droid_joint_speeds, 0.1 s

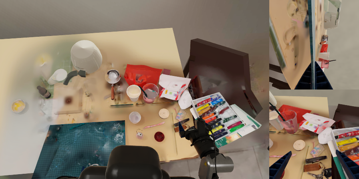R joints 18 -22 -33 -143 122 -70 71, 345 -309 176, 80 23 -56, 27 -96 0, 101. L joints 75 29 -24 -116 19 -46 11, 86 241 82, 95 3 -30, 30 4 95, 3. Camera 66 -34 1246, 39 2 -92, 5 -100 0

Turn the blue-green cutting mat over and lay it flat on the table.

[0.00, 0.00, 0.00, 0.00, 0.00, 0.00, 0.00, 0.00, 0.08, 0.01, 0.00, -0.09, 0.00, 0.03, 0.02, 1.00]
